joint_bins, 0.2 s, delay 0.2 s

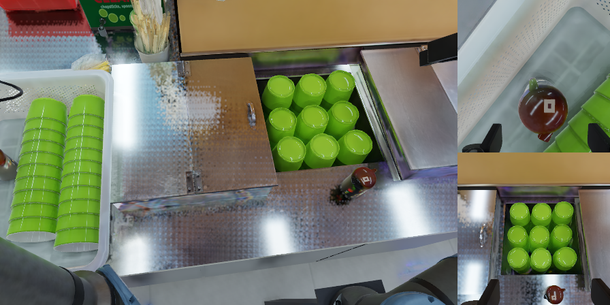R joints -73 -53 -112 -77 82 14, 372 -375 523, 50 -1 -87, 0 -100 2, 88. L joints -51 -105 -116 -45 91 -1, 488 538 155, 7 5 -100, 64 -77 1, 82. Camera 91 22 855, 42 -12 -90, -13 -99 7

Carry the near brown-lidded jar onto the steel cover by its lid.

128 128 128 128 128 128 255 128 121 124 139 128 128 217
